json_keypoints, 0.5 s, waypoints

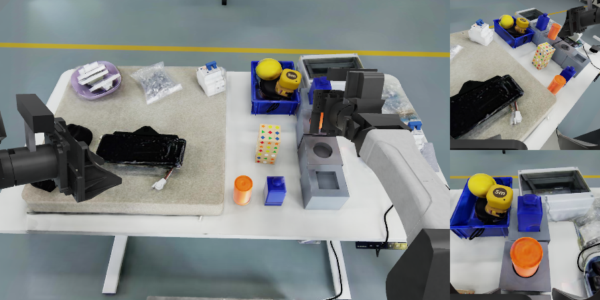R 559 -241 129, 79 -1 -62, 0 -100 1, 67. L 350 234 218, 56 -68 -48, -66 -71 24, 74. Camera 89 -2 687, 57 2 -82, 5 -100 0
{"right": {"points": [465.0, -239.8, 203.1, 559.5, -197.5, 128.4, 559.1, -284.4, 129.4]}, "left": {"points": [283.0, 316.0, 274.8, 318.6, 201.0, 229.0, 380.7, 267.5, 206.3]}}

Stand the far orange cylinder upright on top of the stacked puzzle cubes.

{"right": {"points": [489.2, -242.7, 204.2, 585.4, -198.5, 133.0, 586.3, -284.9, 133.0]}, "left": {"points": [282.7, 315.9, 274.9, 318.4, 200.9, 229.1, 380.6, 267.5, 206.4]}}
